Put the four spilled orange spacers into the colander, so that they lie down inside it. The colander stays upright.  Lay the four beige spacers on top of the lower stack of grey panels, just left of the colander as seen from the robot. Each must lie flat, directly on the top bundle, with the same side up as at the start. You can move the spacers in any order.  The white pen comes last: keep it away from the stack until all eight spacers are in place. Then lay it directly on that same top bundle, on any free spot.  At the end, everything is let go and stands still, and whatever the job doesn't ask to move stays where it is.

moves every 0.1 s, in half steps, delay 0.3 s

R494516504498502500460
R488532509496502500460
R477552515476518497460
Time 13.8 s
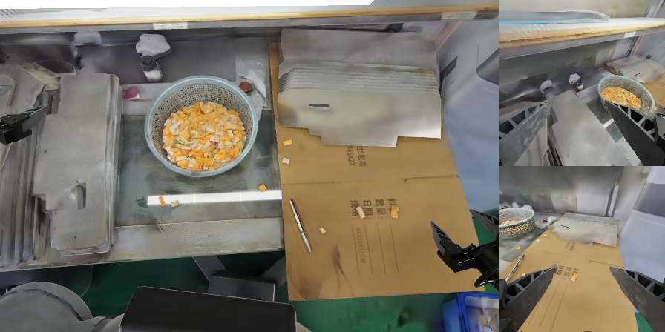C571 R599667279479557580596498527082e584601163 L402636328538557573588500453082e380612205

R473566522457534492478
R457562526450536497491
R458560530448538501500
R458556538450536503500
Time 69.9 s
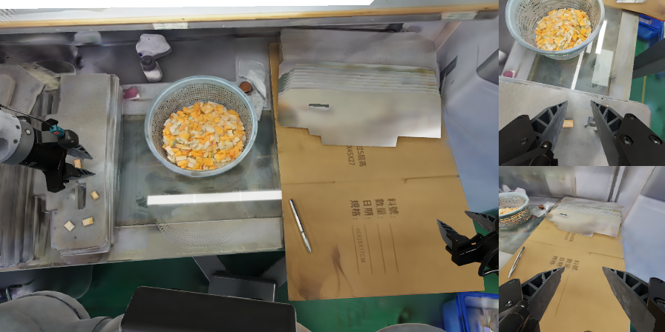C571 R599667279481571568596500527060e569639173 L420671306532594508526499403032e372595232

L636532464500566508500
L636534466500566506500
L636536464500568506500e572538642
L634536468502568508500e592556635
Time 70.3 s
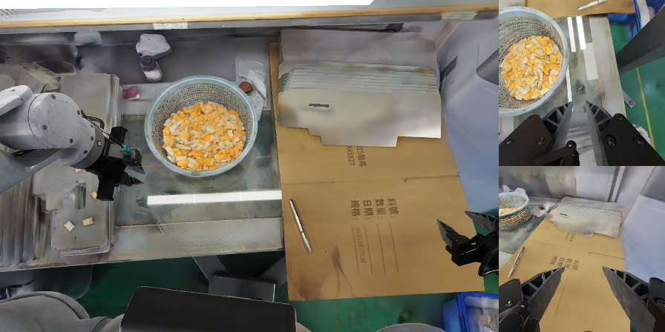C571 R599667279481571568596500527060e569639173 L447674300529596497488500401019e376594250

L644536466502566504500
L642538468502566504500
L639538470504566504500
L636538468506566504500
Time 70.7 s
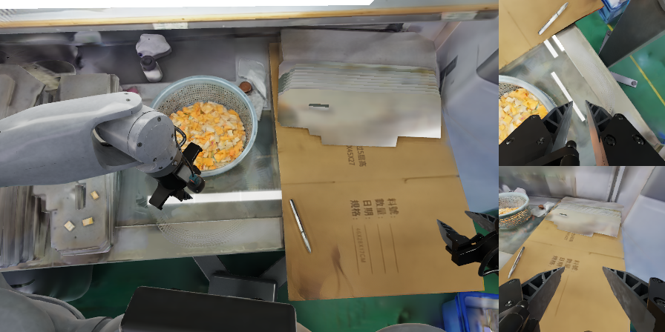C571 R599667279481571568596500527060e569639173 L473681294519597487444500417019e391599277

L636538468506558504500e661536557
L636538468504550504500e660538535
L632536466500530500500
L623534471502514500500
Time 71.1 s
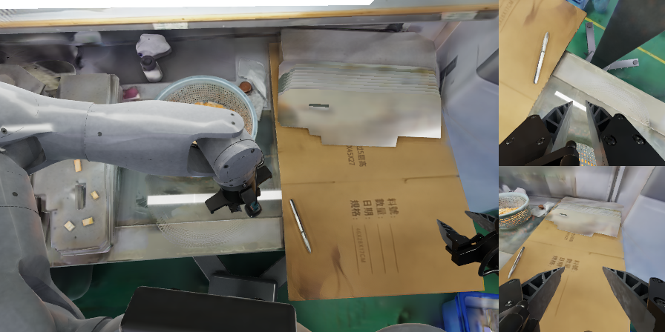C571 R599667279481571568596500527060e569639173 L500689289509598484413500451019e420605297

L589526479
L563516482
L528508494
L510502497
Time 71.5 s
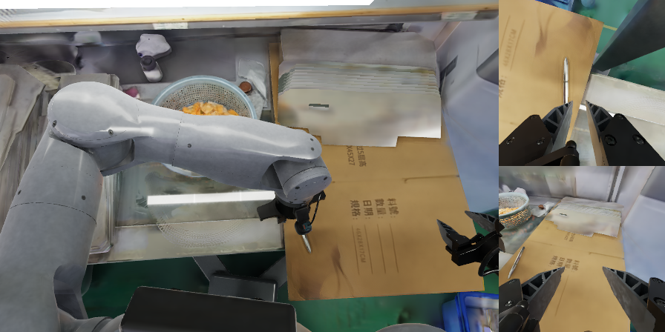C571 R599667279481571568596500527060e569639173 L524696283505599484405500468019e446611300

hold
hold
hold
L502516500
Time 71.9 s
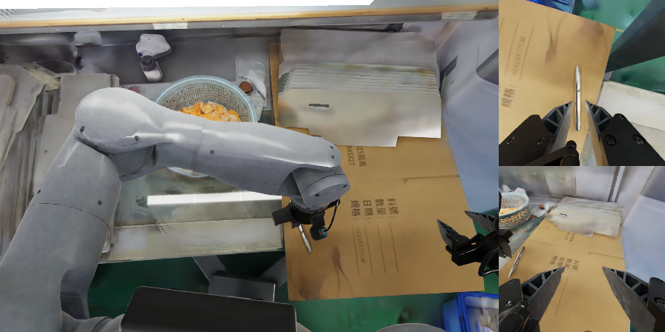C571 R599667279481571568596500527060e569639173 L530697282505599484405500469019e453613299

L504532500
L502538496
L502534496
L500524498
L500514498
L502508500
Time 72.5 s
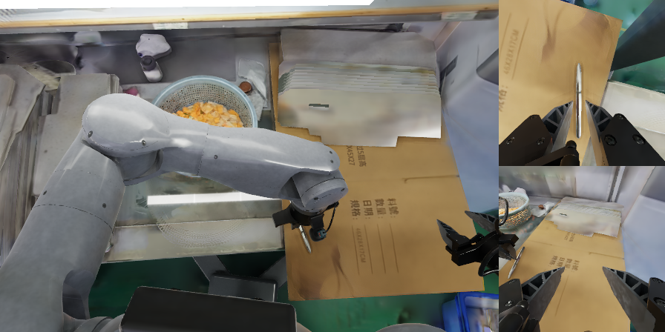C571 R599667279481571568596500527060e569639173 L531703282505599484405500469019e454616298

L502508500
L500506500500500500481
L500502498500500500481
L500490498500500500492
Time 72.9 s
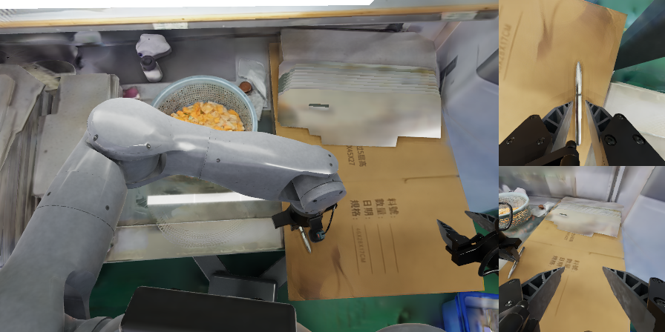C571 R599667279481571568596500527060e569639173 L531706282505599484405500469019e455617297

L500478500500500500493
L500468504500500500493
L500464506500500498493
L500476504
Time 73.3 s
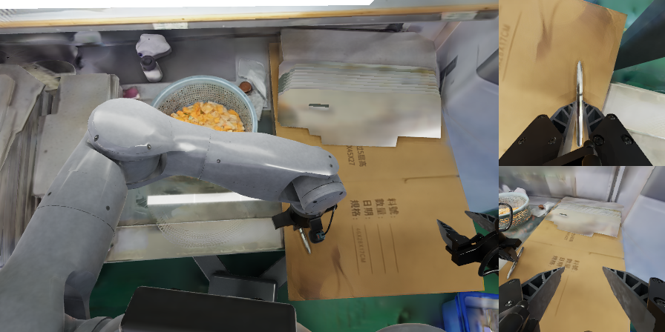C571 R599667279481571568596500527060e569639173 L531705281505599484405500469007e455617297

L500490504
hold
hold
hold
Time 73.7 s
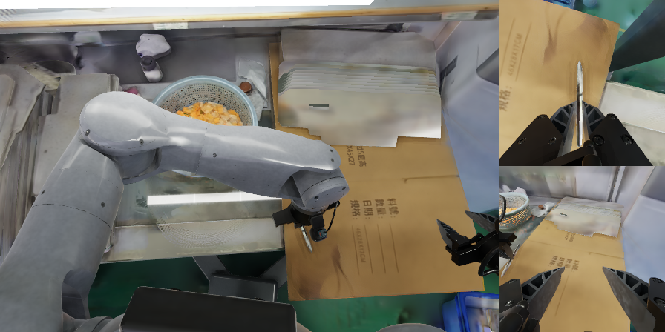C571 R599667279481571568596500527060e569639173 L531700281506599484405500469007e453615298

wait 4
L480492501
L460486504
L418472511500494502493
L389462514500488502493
L373456519500464500493
L369454519500442498493
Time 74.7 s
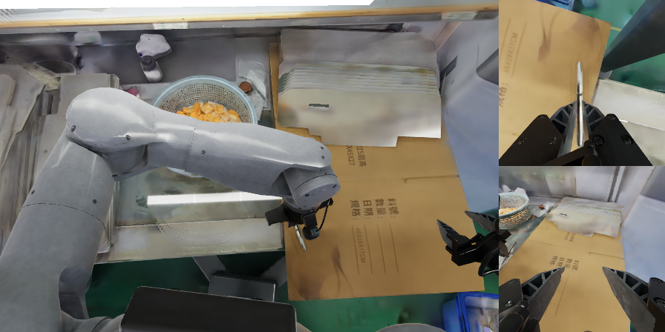C571 R599667279481571568596500527060e569639173 L525698282506599484405500468007e446613299

L377456521500428498493
L387460520500422500493
L393464524500422500493
L393466528500422500493
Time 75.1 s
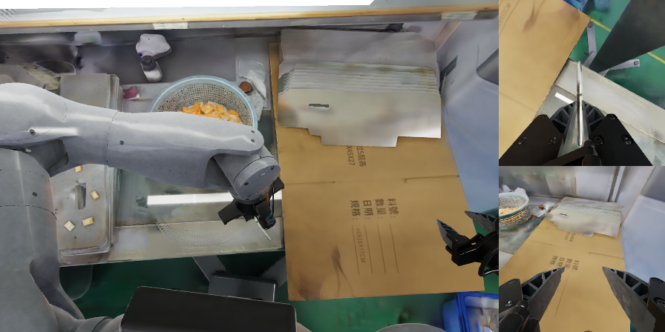C571 R599667279481571568596500527060e569639173 L500689286510599486419500441007e419608296

L396466538500422500493
L396468544500422500493
L399470552502420500493
L389468562504416504493e454376436
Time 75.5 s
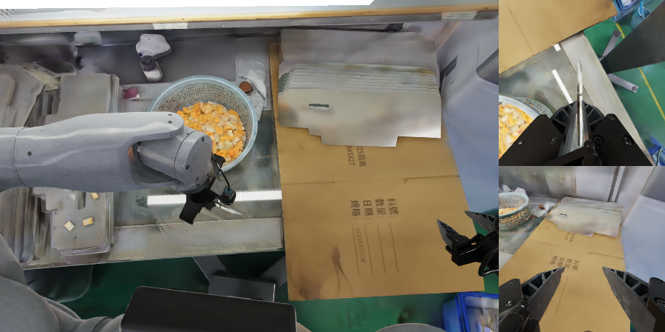C571 R599667279481571568596500527060e569639173 L478682291516599493464499407007e395604281

L384466573504410504493e466392432
L382466579504406504493e472416431
L384468581504408504493
L390470578504414502493
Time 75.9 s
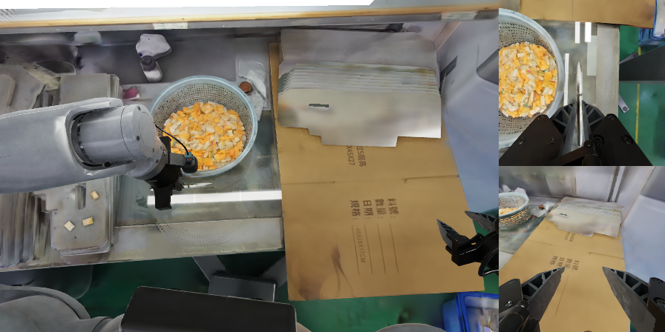C571 R599667279481571568596500527060e569639173 L461676299518598501516498401007e383589268

L396476572502420502493
L396480566502422502493e490496469
L384492571502436502493
L376504575502448500493
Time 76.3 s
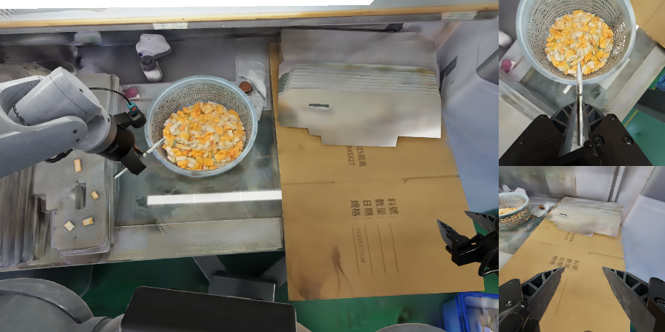C571 R599667279481571568596500527060e569639173 L439671313512599511571499430007e379579257

L395530564500470500493
L419550551500488502493
L449546525
L473532512e518474529
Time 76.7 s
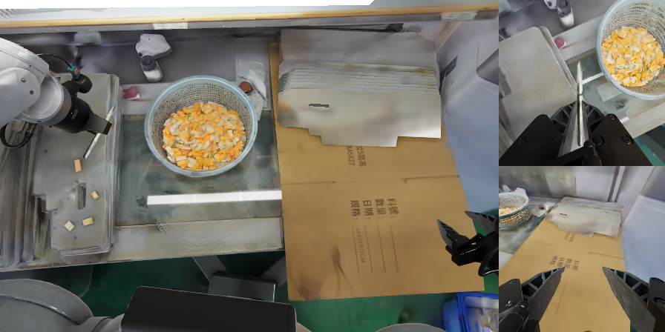C571 R599667279481571568596500527060e569639173 L417670328507598517594499465007e377579254

L492516504498500500514e519466525
L490504501498502502510
L494500500500500502506
L496500500e504490504
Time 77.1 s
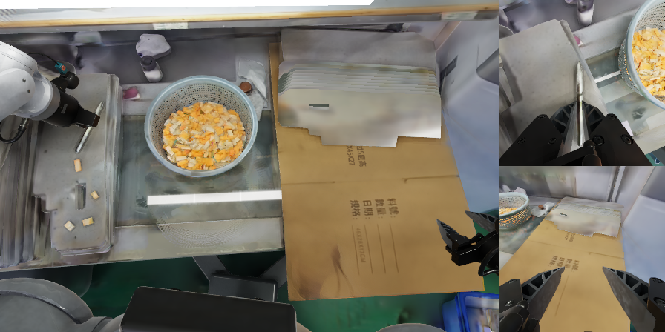C571 R599667279481571568596500527060e569639173 L409677333507598517595499468008e380577259

Le504490506
hold
hold
hold
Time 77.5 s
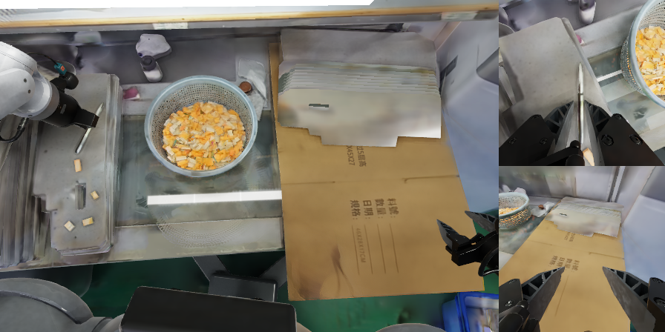C571 R599667279481571568596500527060e569639173 L409678333506598516595499468016e381575260

L499482490
L501462478
L506424464502500498540
L507398452502500498540e490458424
L512408467504500496530e511426447
